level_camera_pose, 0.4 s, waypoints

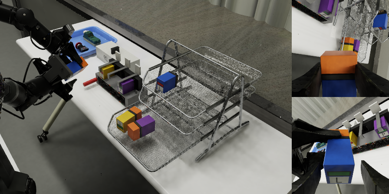R -254 508 791, 36 25 90, 64 63 -43, 57. L -233 501 838, 73 64 -25, 56 -76 -34, 46. Camera 704, 0 61 79, 100 -1 0
R437627448536525590564563457057 L442625459573564475556424466046

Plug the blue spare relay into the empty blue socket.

R437625449536524590562566458056 L442625459573564475556424466030
